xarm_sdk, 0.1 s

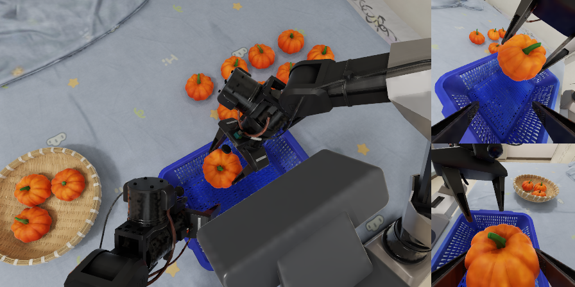R 311 -63 187, -2 58 -82, 100 4 0, 74. L 273 23 168, 17 -61 -77, -70 -63 35, 71. Camera 176 46 747, 31 -20 -93, -54 -84 0
right.set_servo_cartesian([311.5, -63.0, 187.2, 179.7, -35.3, 92.4])
right.set_gripper_position(669)
left.set_servo_cartesian([273.1, 22.8, 168.3, 155.8, -32.4, -34.6])
left.set_gripper_position(644)

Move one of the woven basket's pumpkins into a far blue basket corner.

right.set_servo_cartesian([309.3, -51.4, 187.9, 178.5, -37.3, 84.5])
right.set_gripper_position(297)
left.set_servo_cartesian([266.9, 39.9, 157.1, 152.5, -28.3, -24.4])
left.set_gripper_position(602)
